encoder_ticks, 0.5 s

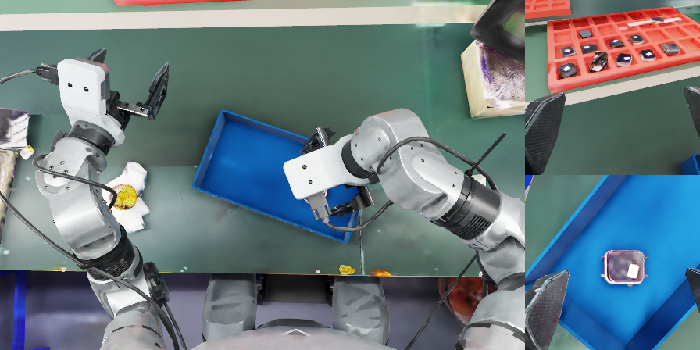R joints -51 -40 47 -15 -2 38 80, 229 -35 72, -17 42 -89, 93 36 -1, 82. L joints -27 21 25 -27 4 65 -44, 372 209 169, 92 -27 -30, -28 -96 2, 82. Camera 148 7 700, 14 6 -99, 1 -100 -6
1469,1594,2578,1881,2024,2485,2954,82,1740,2291,2329,1736,2096,2792,1547,82

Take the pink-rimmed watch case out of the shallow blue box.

1531,1632,2607,1967,1990,2418,2881,62,1740,2291,2329,1736,2096,2792,1547,82
